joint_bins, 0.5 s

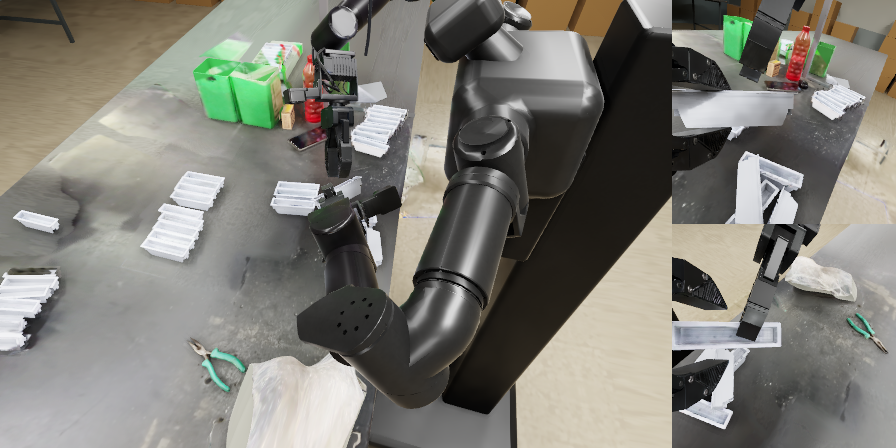R joints 66 -133 -62 -116 -139 47 -5, 297 -14 257, -20 58 -79, 58 -58 -57, 55. L joints 107 100 72 -143 -17 5 -10, 296 34 217, 33 -79 -51, -49 32 -81, 39. Camera 82 711 893, 20 -65 -73, -96 -29 0

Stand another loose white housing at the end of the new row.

131 128 129 128 131 127 131 139 126 129 130 127 131 129 125 79
